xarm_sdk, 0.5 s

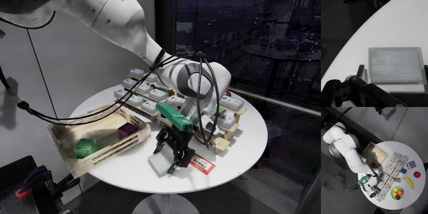R 484 -188 14, -59 15 -79, 24 97 0, 83. Camera 200 -490 453, 60 64 -49, 73 -69 -1
arm.set_servo_cartesian([484.0, -187.5, 13.7, -179.7, -37.4, 165.7])
arm.set_gripper_position(844)

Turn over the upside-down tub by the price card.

arm.set_servo_cartesian([481.1, -184.9, 13.9, -180.4, -37.3, 166.5])
arm.set_gripper_position(847)
